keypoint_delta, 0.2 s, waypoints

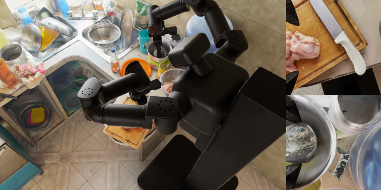R 114 1123 1116, 16 99 1, 3 0 -100, 83. L -14 1142 679, 4 100 3, 50 1 -87, 95. Camera 1222, 0 82 57, 100 0 0

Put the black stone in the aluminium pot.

R499499500501500511501500488 L500500500
